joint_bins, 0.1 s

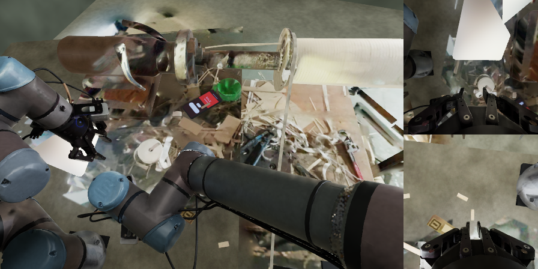R joints 154 -63 101 -127 -90 57, 141 201 40, 0 0 -100, -13 99 0, 22. L joints 60 -122 134 -107 -98 61, 291 340 189, 0 -17 -98, 100 -2 0, 51. Camera 56 -22 759, 47 12 -87, 12 -99 -7

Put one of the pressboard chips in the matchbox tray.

128 129 130 125 128 129 63 128 128 128 128 128 128 149
